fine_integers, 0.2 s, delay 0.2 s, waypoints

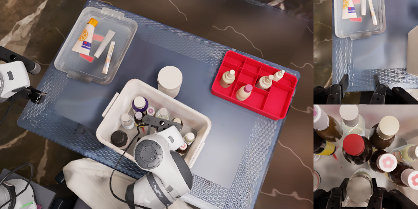R 387 -67 104, 20 0 -98, 14 -99 3, 44. L 363 337 292, 24 -2 -97, -5 -100 1, 48. Camera 276 -107 1113, 24 10 -97, 40 -92 0
38744,-6671,10445,30999,2271,3103,4443,36345,33726,29222,31029,-752,3837,4848

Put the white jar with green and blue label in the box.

38732,-7509,10250,31286,2255,3264,436,36335,33728,29212,31071,-805,3730,4932
